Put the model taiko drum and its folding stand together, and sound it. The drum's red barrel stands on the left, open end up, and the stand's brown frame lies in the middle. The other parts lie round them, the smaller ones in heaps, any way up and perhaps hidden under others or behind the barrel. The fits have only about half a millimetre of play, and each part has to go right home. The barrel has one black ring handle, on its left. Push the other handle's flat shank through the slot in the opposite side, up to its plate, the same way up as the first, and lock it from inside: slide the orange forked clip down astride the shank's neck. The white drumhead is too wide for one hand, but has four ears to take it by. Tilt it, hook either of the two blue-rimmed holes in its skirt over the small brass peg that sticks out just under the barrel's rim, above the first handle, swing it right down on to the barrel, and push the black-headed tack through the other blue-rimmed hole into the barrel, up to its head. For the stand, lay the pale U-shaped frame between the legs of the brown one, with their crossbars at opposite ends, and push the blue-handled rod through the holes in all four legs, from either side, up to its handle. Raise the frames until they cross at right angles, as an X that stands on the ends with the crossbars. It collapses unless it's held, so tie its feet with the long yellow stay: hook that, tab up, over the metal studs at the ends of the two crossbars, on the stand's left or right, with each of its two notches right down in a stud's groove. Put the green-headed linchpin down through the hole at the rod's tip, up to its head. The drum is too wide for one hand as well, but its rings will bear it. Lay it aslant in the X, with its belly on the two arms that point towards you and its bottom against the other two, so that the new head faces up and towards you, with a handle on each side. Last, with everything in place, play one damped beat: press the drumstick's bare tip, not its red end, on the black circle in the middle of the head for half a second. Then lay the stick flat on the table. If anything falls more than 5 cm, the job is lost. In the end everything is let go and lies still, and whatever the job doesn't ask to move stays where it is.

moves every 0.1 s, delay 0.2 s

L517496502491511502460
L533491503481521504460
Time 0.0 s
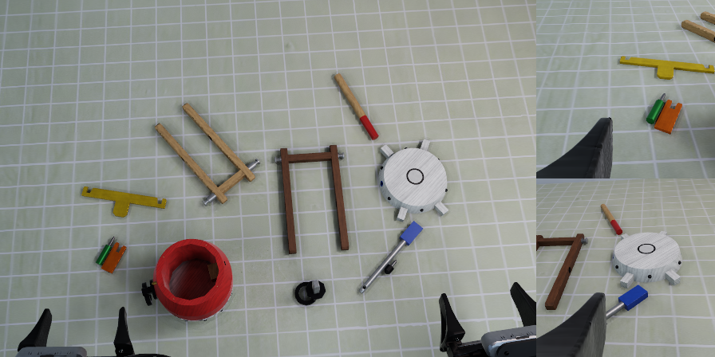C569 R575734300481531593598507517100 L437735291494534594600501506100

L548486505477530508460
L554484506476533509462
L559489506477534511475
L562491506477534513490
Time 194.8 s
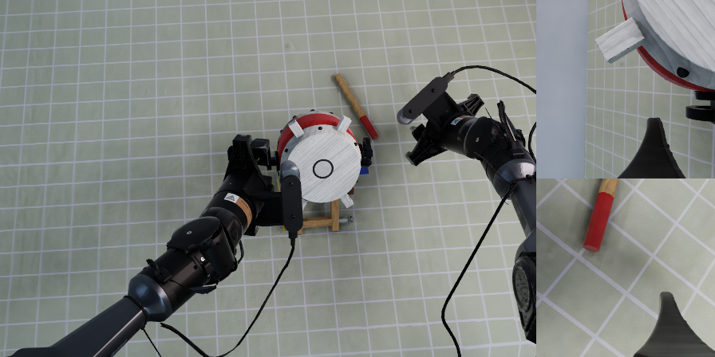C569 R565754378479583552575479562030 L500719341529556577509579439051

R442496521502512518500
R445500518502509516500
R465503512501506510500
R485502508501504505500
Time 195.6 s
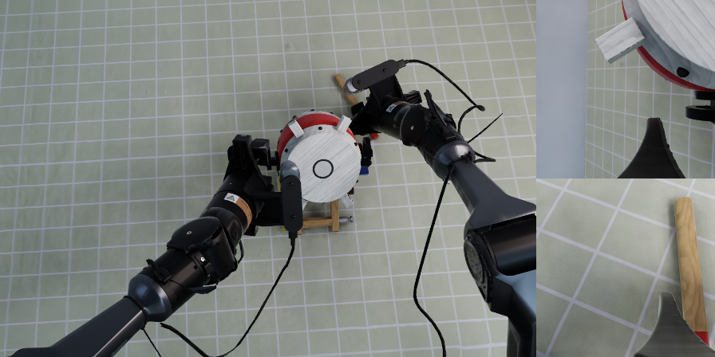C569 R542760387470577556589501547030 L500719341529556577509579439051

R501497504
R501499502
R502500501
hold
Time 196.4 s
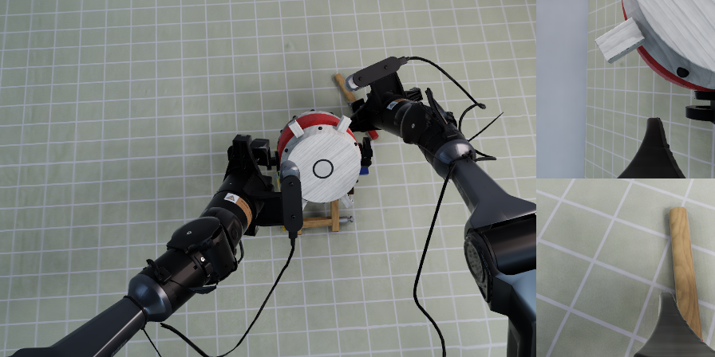C569 R542759389469576557589501546030 L500719340529556577509579439051

R498506502
R498511505
R497513505
R497512504
R496509504
R496507504
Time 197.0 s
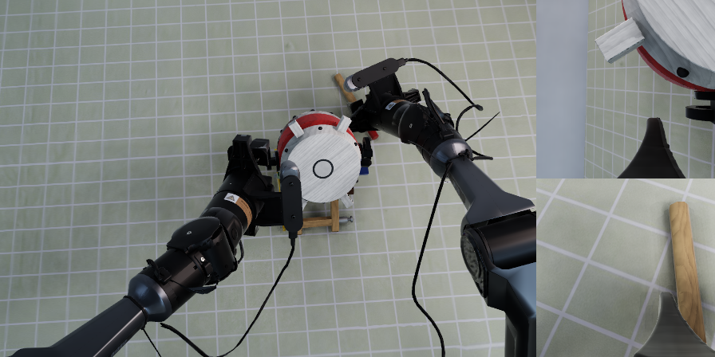C569 R542763390470577557589502545030 L500719340529556577509579439051

R496507504
R495507503
R495506502
R496503501
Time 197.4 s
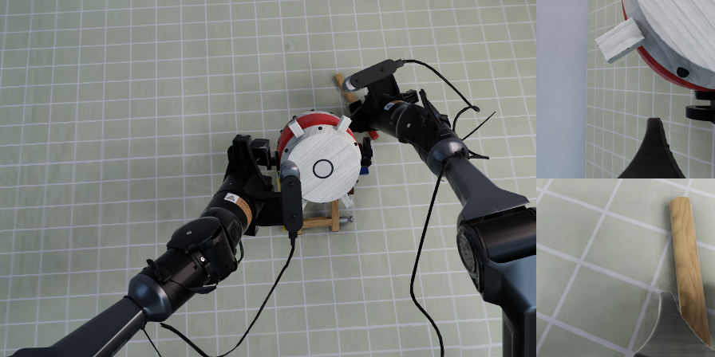C569 R542765391470576557589502545030 L500719340529556577509579439051

R496501500
R495499499
R496499499
R496499499
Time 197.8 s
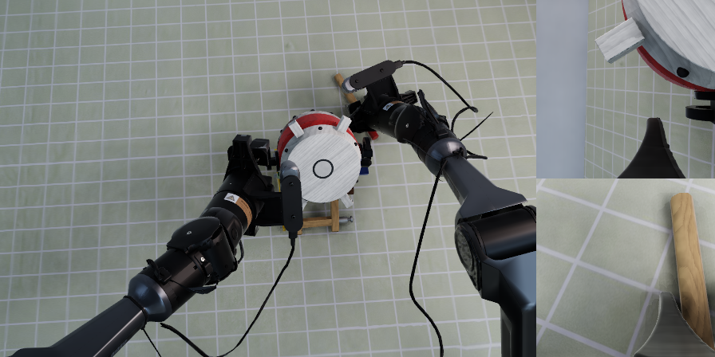C569 R542767392470577557589502545030 L500719340529556577509579439051

R496499499
R496499499
R497499499
R498499500
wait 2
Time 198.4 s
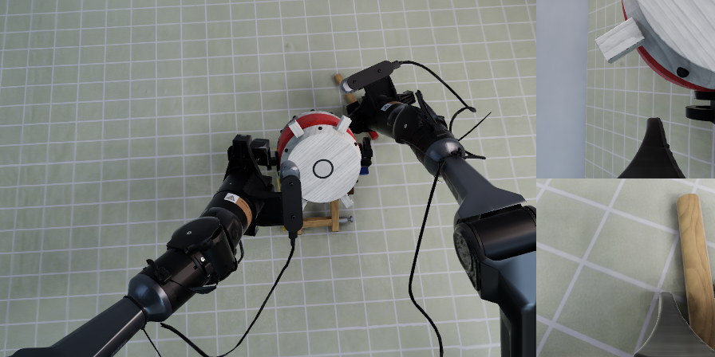C569 R541767392470576557589501546030 L500719340529556577509579439051

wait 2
R500500500499501500470
R500500500499501500470
R500501499499501500484
R500502498499500500489
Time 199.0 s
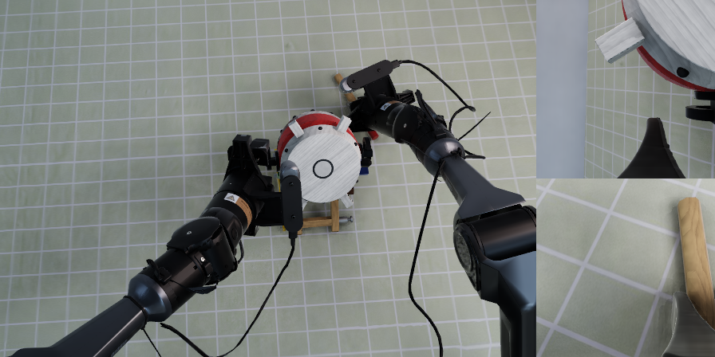C569 R540766392470576557589501545014 L500719340529556577509579439051

R500502498499500500489
R500502499499500500489
R501483498
R501465498500499500490
R501467499
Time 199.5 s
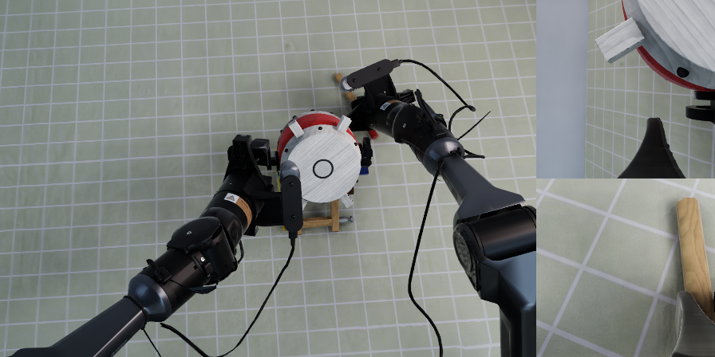C569 R541766392470577557589501545012 L500719340529556577509579439051

R501475501
R503487502
R503494501
R503495501
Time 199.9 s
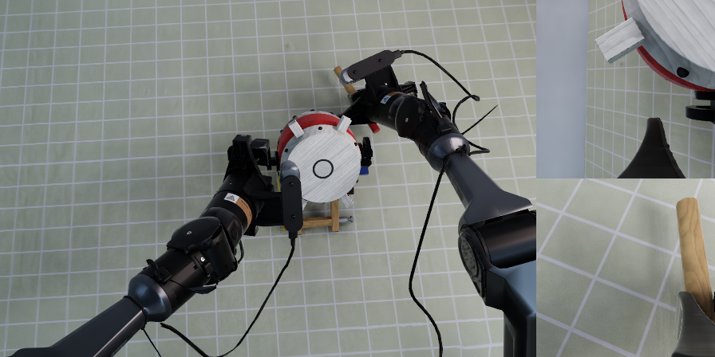C569 R540759392469577556589501546012 L500719340529556577509579439051

R503495501
R503495501
R502495501
R501496501
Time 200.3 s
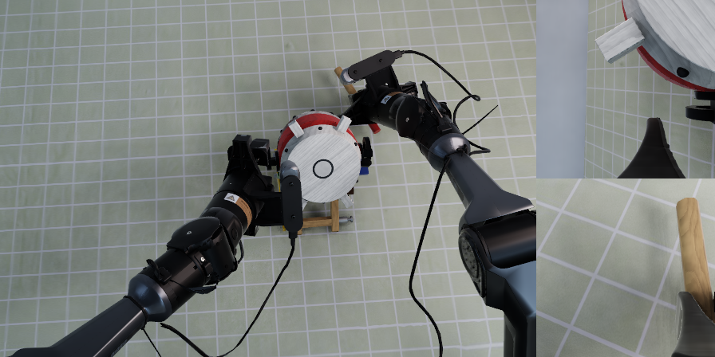C569 R540759391470577556589502546012 L500719340529556577509579439051

hold
hold
hold
hold
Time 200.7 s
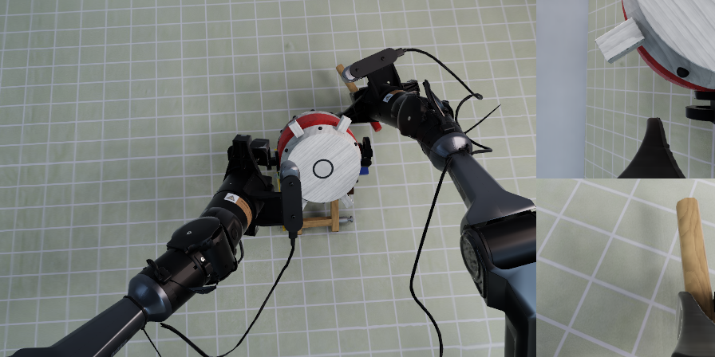C569 R541758392470577557589501546012 L500719340529556577509579439051

R490484515502506510490 L485502492495496499500
R480467529503512519490 L469503483491492499500
R483449520500518527490 L456506477487489499500
R490444503496520531490 L450511475485488500500
R499444482493519530490 L450513474485488500500
R507439473493519528490 L451514473485488500500
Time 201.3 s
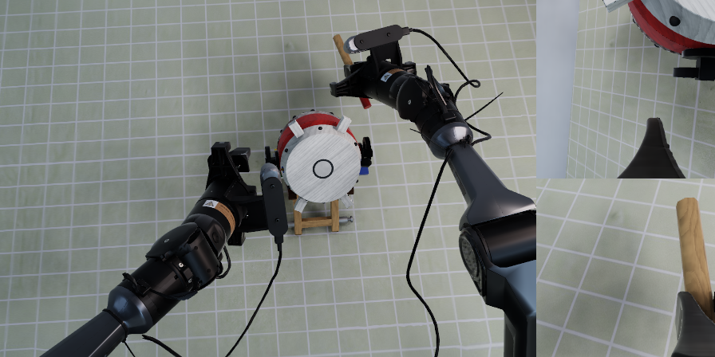C569 R536746398464569563592517534012 L492717335525561575516574434051

R511439468493518527490 L466511481489492500500
R512441466493517527490 L482509490493496501500
R508446461492515528490 L493507496497500501500
R505449456491514529490 L496506498
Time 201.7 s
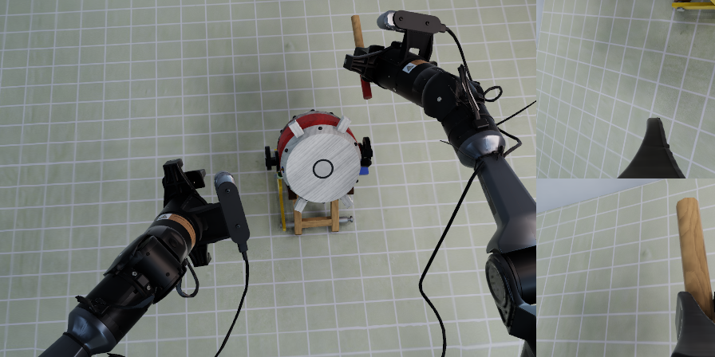C569 R538724391459561568588546512012 L479718329517570569527564428051

R495458448489512530490 L497506499
R488465443487510530490 L498506499
R480477438485507529490 L499504500
R473485435483504528490 L500502500
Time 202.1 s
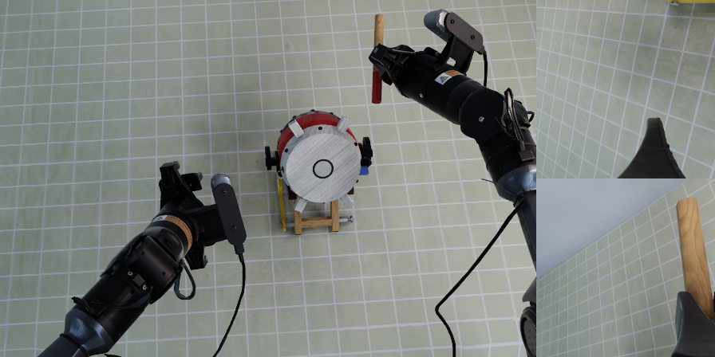C569 R539705376453553571570571494012 L478719328517572568526563427051

R468491433482501527490
R467494433482499526490
R469495431481498525490
R472496430481498524490
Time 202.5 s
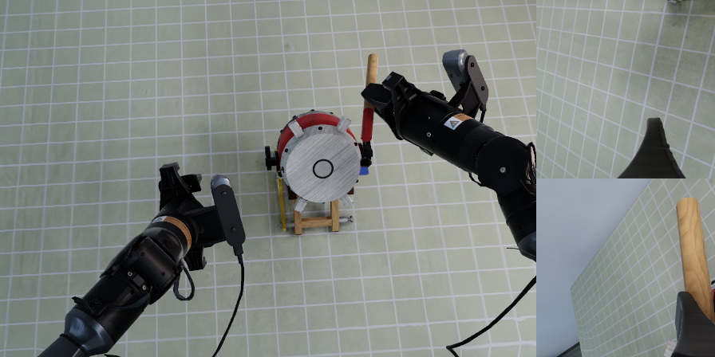C569 R532697354442548565546586477012 L478720328517572567525563426051

R479497428480499524490
R485499427480500524490
R485516452472503522490
R483533476464504521490
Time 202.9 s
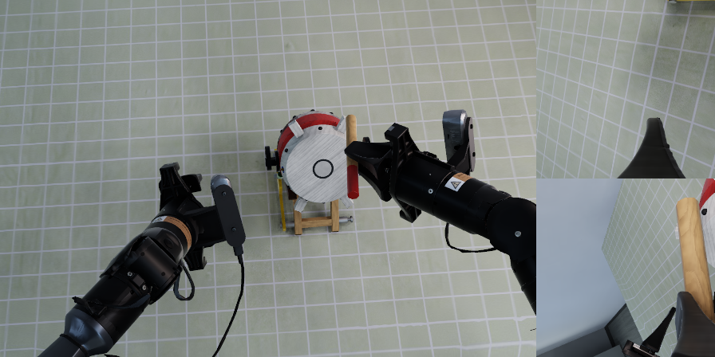C569 R524693331430543557523589461012 L478720328517572567525563426051

R485540502470504514490
R488540515480503508490
R493529514490501503490
R496518509495500501490
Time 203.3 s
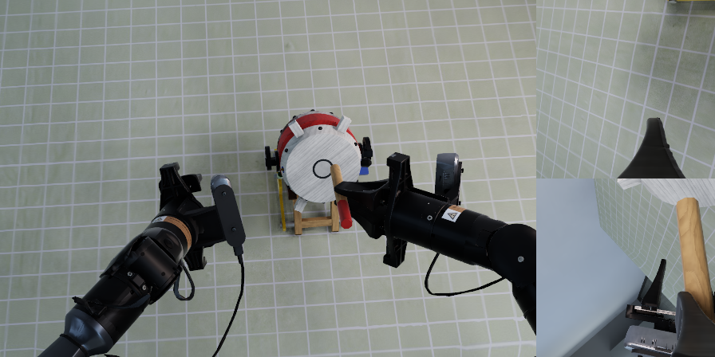C569 R520698322423544547504576435012 L478720328517572567525563426051

R499511505
R499509503
R499509503
R499509503
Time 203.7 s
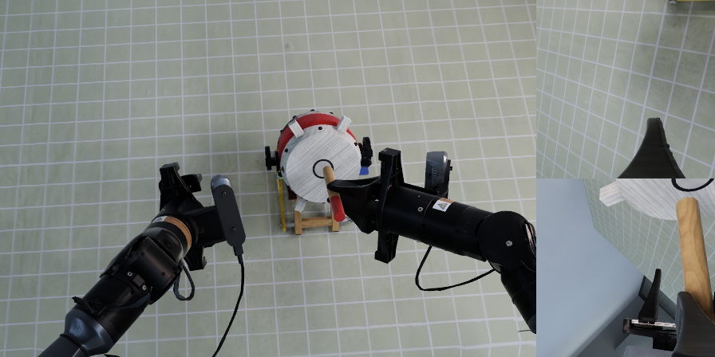C569 R519702324423545545503573432012 L478720328517572567525563426051

R500508502
R500505501
R500502501
hold
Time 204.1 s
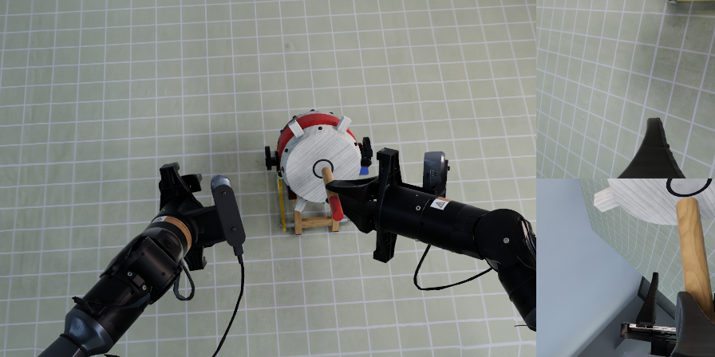C569 R518704324423546544503572430012 L478720328517572567525563426051

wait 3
R500502503
R500504506
R500505508
R500505509
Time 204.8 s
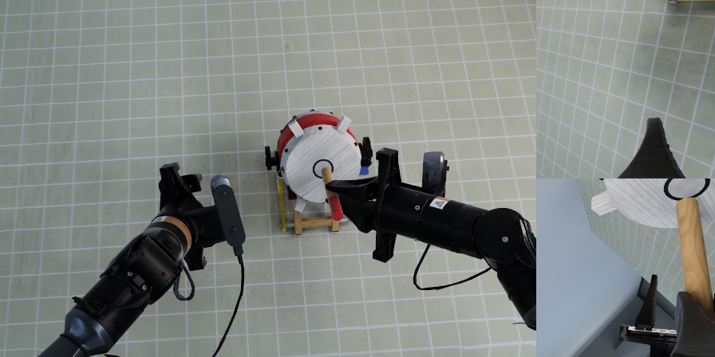C569 R518705325423546544503571430012 L478720328517572567525563426051

R500505506
R500504504
R500505503
R500507502
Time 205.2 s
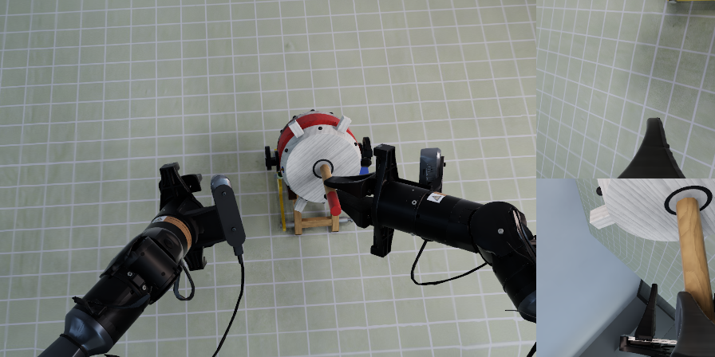C569 R518707327423546544503571430012 L478720328517572567525563426051

R500507502
R501509503
R501509503
R502509503
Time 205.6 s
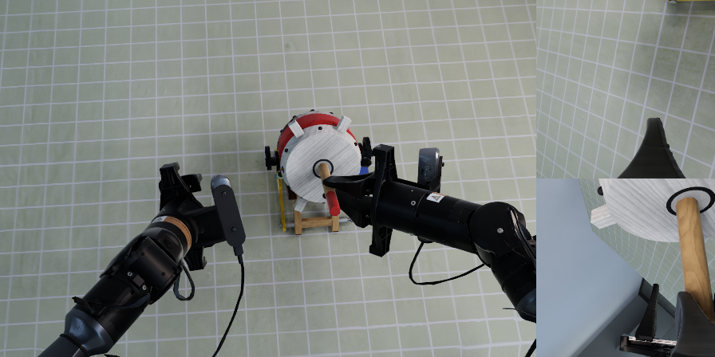C569 R518707327422545544502572431012 L478720328517572567525563426051

R502508503
R502508503
R502508503
R502508503
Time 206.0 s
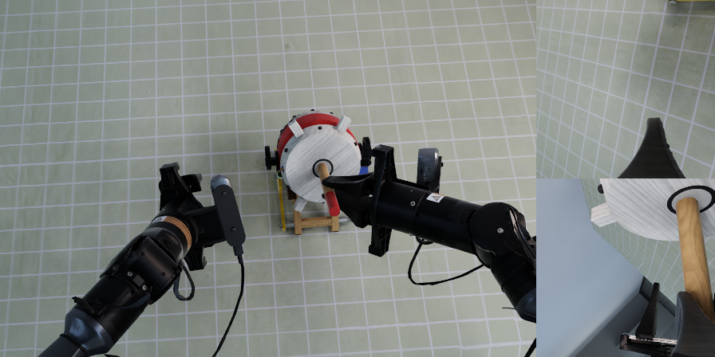C569 R518707327422544544502573431012 L478720328517572567525563426051

R502508502
R502507502
R502499497
R502491491
R502484487
R502477484
R500477486
R498477489503498502490
R496480491504497502490
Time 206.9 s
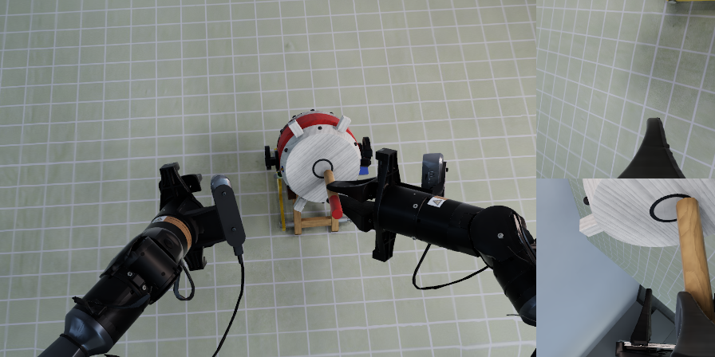C569 R519708326425549544502569428012 L478720328517572567525563426051

R496481492504497502490
R496481491504497502490
R496481491504497502490
R496484493503497502490
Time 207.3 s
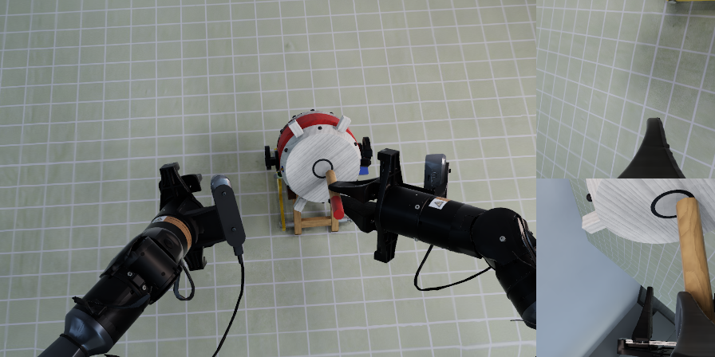C569 R520707325425549545502569428012 L478720328517572567525563426051

R497491495
R498497496
R499499497
hold
